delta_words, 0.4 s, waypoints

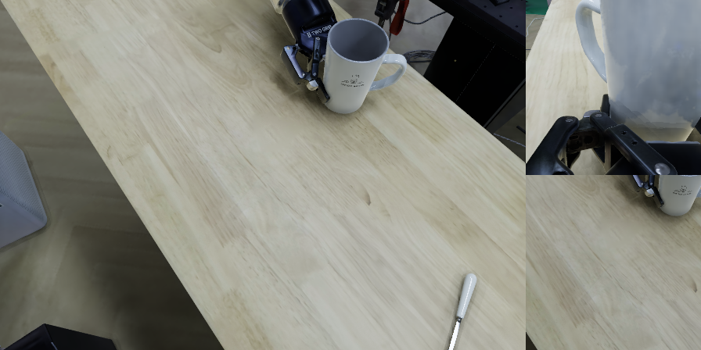R 133 511 412, 43 34 -84, -89 -1 -46, 73. Camera 535, 0 89 45, 100 0 0

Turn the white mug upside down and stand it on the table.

R up 46 near 8 tipnear 3 ccw 2 tipleft 5 close 40
